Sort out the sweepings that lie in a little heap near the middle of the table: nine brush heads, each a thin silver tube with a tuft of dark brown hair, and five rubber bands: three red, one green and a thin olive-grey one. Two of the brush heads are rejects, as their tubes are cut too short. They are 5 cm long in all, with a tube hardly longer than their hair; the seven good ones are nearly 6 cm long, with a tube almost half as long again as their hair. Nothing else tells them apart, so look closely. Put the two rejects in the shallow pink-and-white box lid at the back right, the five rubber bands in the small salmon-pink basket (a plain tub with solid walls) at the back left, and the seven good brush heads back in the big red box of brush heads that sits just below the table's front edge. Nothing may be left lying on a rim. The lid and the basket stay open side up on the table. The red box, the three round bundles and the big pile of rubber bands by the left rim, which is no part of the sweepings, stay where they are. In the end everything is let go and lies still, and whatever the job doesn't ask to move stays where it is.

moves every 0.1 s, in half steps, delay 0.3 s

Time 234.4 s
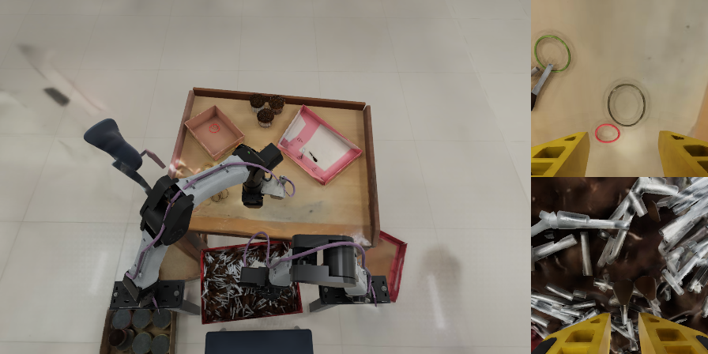C562 R511770283499600501558500582018 L494731349508600504496504400045

R488352531503512510500 L496572496489500513500
R492348529502512506500 L496568496489500511500
R502352528500512502500 L496558496491500509500
R514354527500512498500 L498550498493500509500
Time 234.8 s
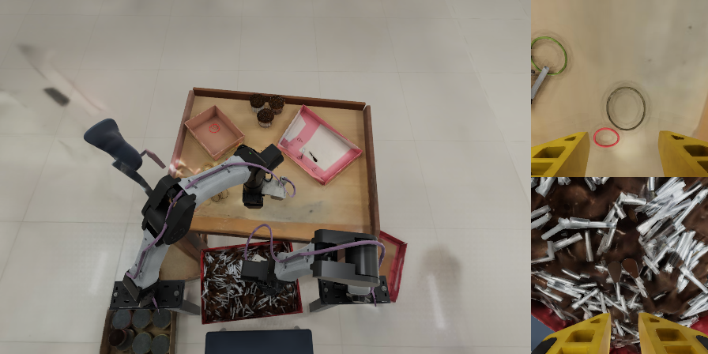C562 R510758286495600501561502579018 L494733348507600503496503400045

R518374525500512496500 L498548498493500507500
R516390521500510498500 L496548496493500509500
R516426519500510498500 L496548494493500509500
R513448517500508500500 L494546494493500509500
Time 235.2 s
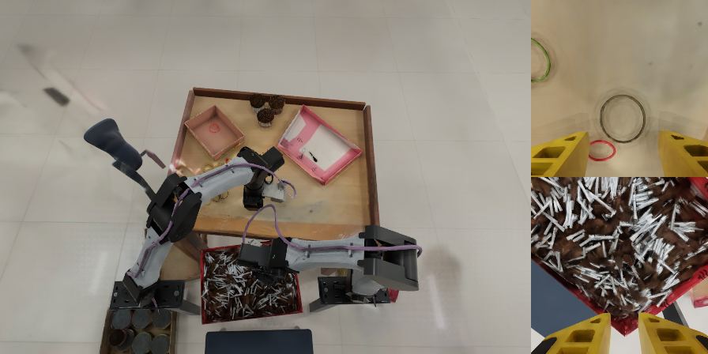C562 R506735290489599503566505575018 L494737348504600501496501400045

R509466513500506502500 L496544496493500507477
R501472510 L494540496493498507477
R493474509502502506500 L496540496494498506488
R489474509503502508500 L496538496494500506500
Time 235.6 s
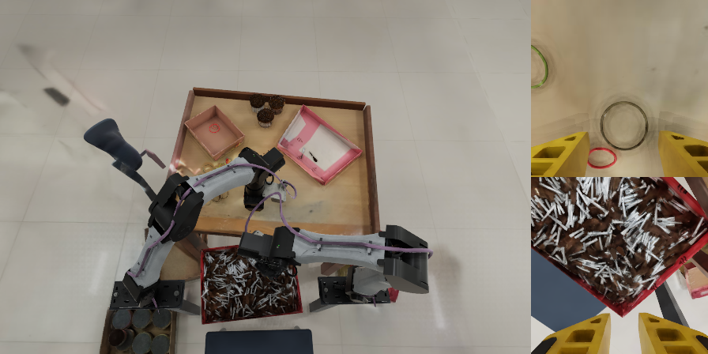C562 R508726293491600503569504572018 L495738348504600500496500400045

R487474509503502510500 L494540496494500506500
R489480507503502508500 L496534496494500506500
R492488505 L498498498500500500500
R496496502 L498476500504500496500
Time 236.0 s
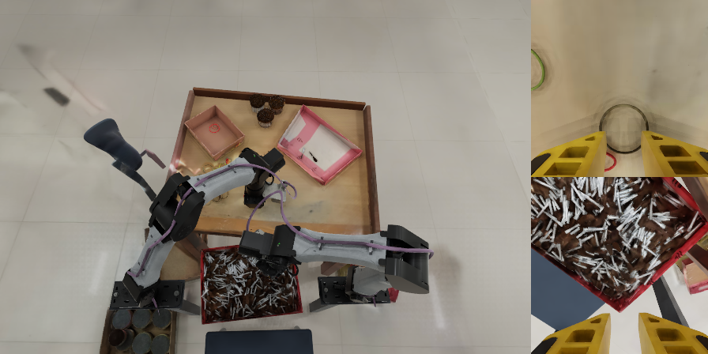C562 R509725293492600503570504572018 L494740348503600499495500400023

L498428498511500487500
L498380498520500478500
L498362498524500476500
L500362502524500474500
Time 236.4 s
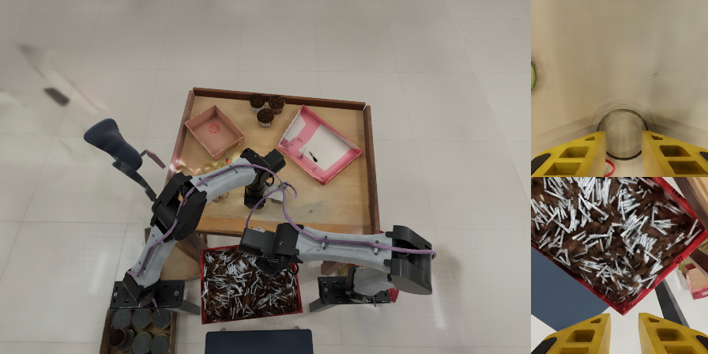C562 R508722294489599503570505571018 L494740348503600499495499400023

L498410500515500483500
L492462495506500494500
L489490491
L489492491
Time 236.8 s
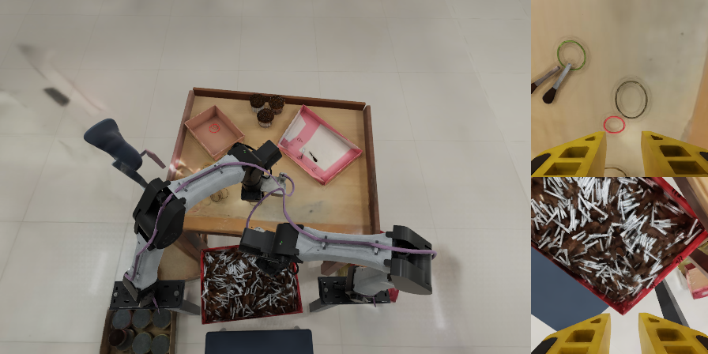C562 R508722294489599503570505571018 L495724349514599509496510401023

L491490493
L491488493
L494488494
L496484496
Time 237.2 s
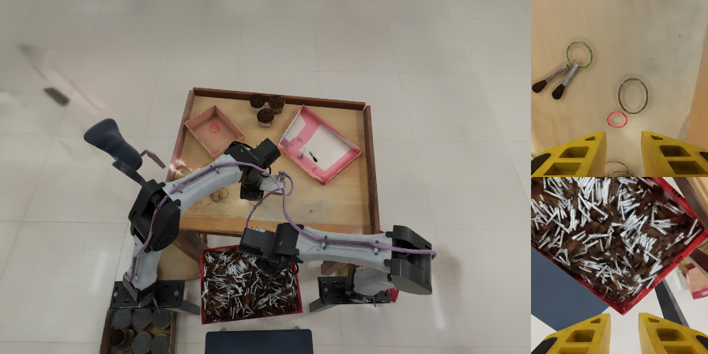C562 R508722294489599503570505571018 L495722349515598510496511401023

L498482498
L498486500
L500494500
L500502498
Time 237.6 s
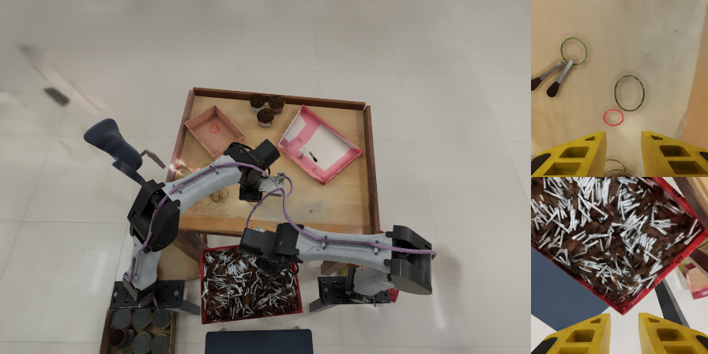C562 R508722294489599503570505571018 L494722348514598510496511401023

L500506498
L500506500
L500504500
hold
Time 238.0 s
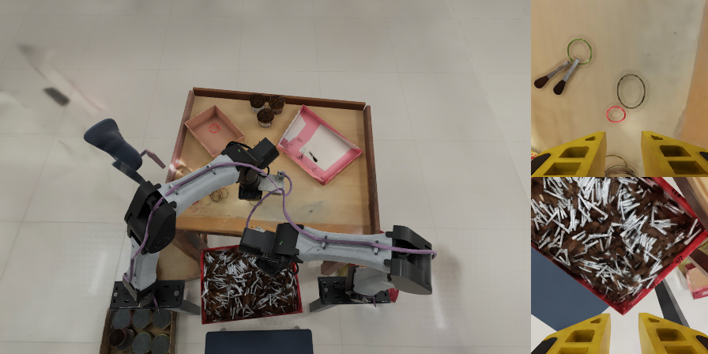C562 R508722294489599503570505571018 L494720348516598511496512401023

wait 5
L500526502496500506523
L502548502491500509523
L502568504487498513512
L502580506485498515500
L507568507489500513500
L507552507493500509500
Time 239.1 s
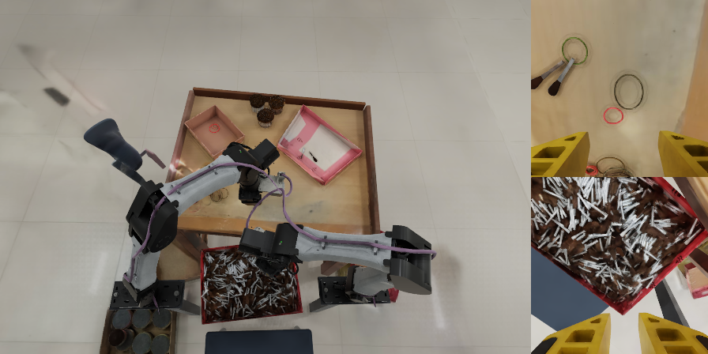C562 R508722294489599503570505571018 L494723348513599509496509401045

L509542509494500506500
L509544509494500506500
L509540509494500506500
L504536506494500506500
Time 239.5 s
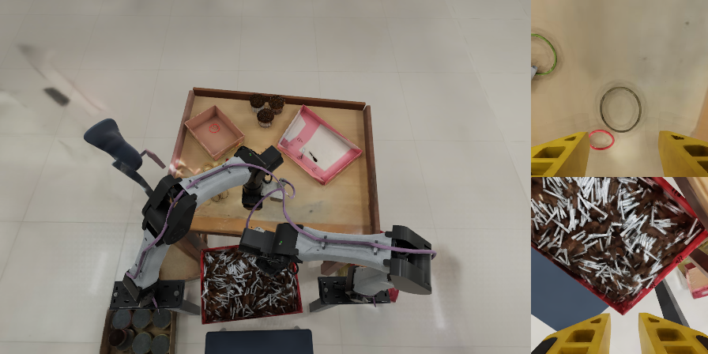C562 R508722294489599503570505571018 L494734348506600502495502400045

L502526504
L502520504
L502518502498500502500
L502520502
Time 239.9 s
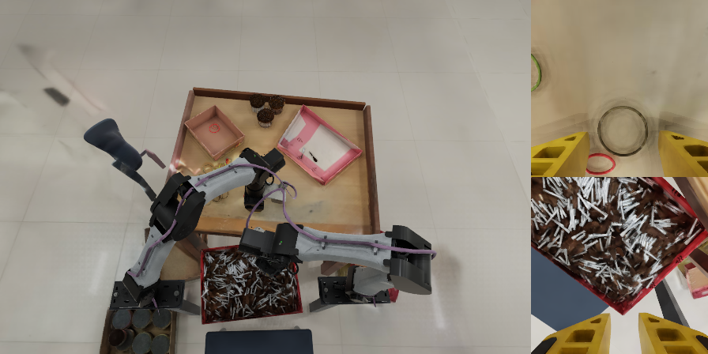C562 R508722294489599503570505571018 L495740348503600499495499400045

L502522502496500504500
L500522502
L502518502498498502477
L500518502498498502477
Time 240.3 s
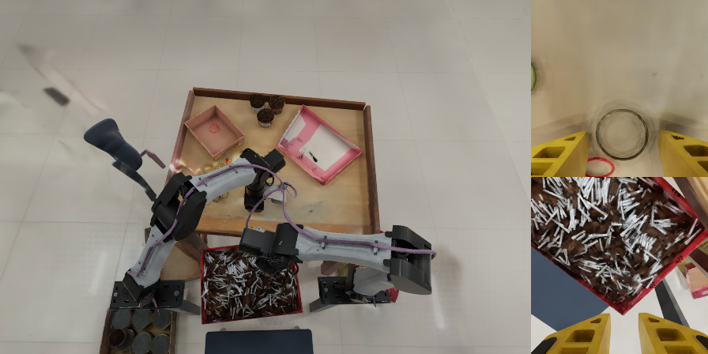C562 R508722294489599503570505571018 L494740348503600498495498400045

L500518500498500502488
L500518500498500502494
L500518500498500502494
L500518500498500502494
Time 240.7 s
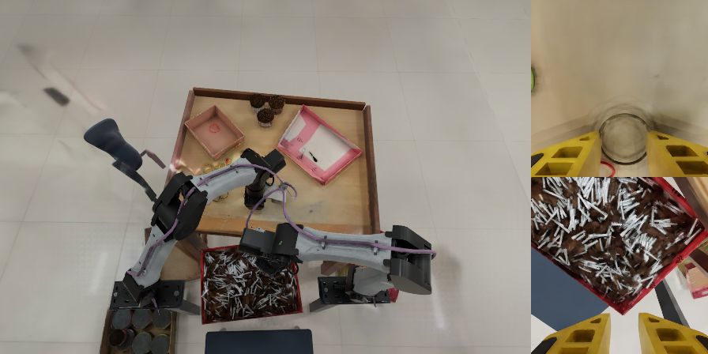C562 R508722294489599503570505571018 L495741348502600498495498400029

L502496502502500500504
L502472504506500496500
L502424504513500487500
L502378504522500478500
L502358504524500474500
L507356507526500474500
L507402507519500482500
L502450500509500491500
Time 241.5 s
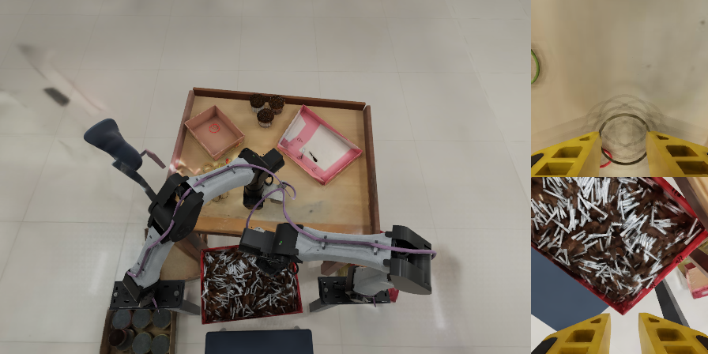C562 R508722294489599503570505571018 L494736348505600501495501400029

L498476498
L496478498
L496478498
L496478498
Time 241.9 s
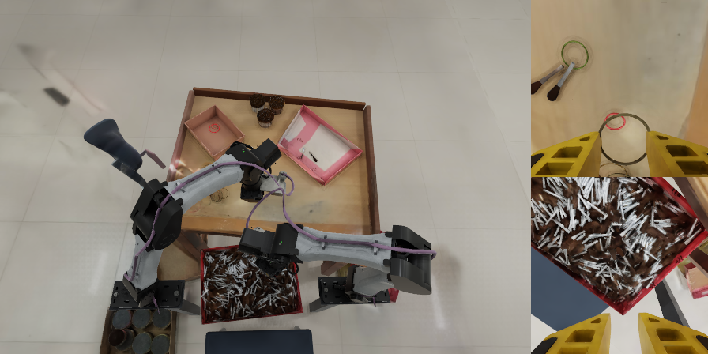C562 R508722294489599503570505571018 L495723349514599509496510401029

L496480498
L496480498
L498482500
L498488502
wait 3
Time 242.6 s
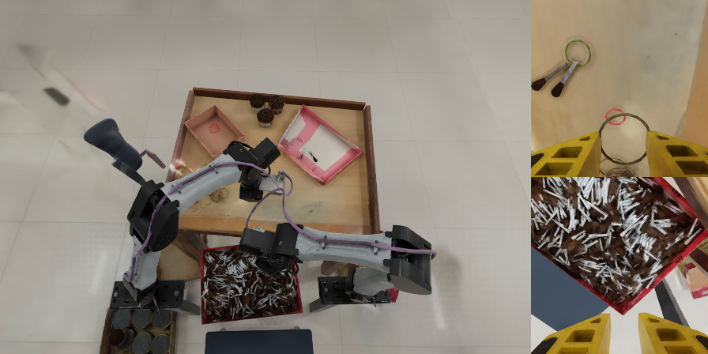C562 R508722294489599503570505571018 L495721348515598510496511401029

L488500525504492500500
L474500550508484497500
L449492594514470495500
L429486636521456490500
L421478661525450488500
L425470669529450486500
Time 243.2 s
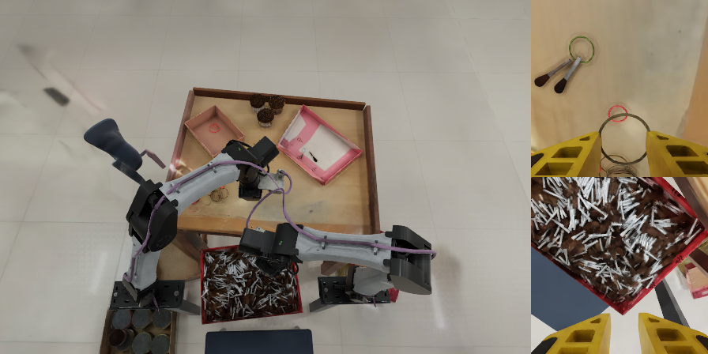C562 R508722294489599503570505571018 L493721350515598511499511401029

L433470670531452483500
L435486666527452482500
L431502664523452482500
L427506668522452480500
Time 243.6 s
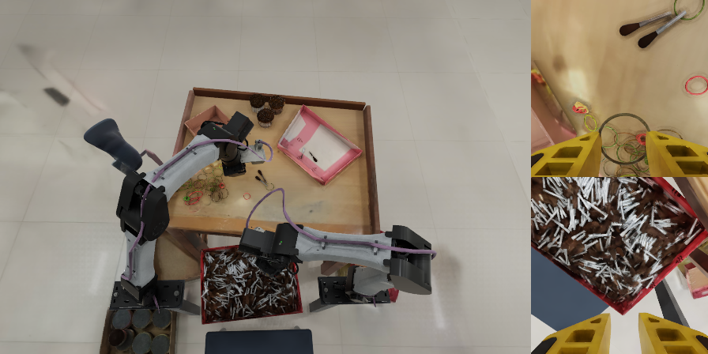C562 R508722294489599503570505571018 L480716372516595526525521406029

L427516668524454478500
L427522668526454474500
L436558654524460474500
L447590643524464472500
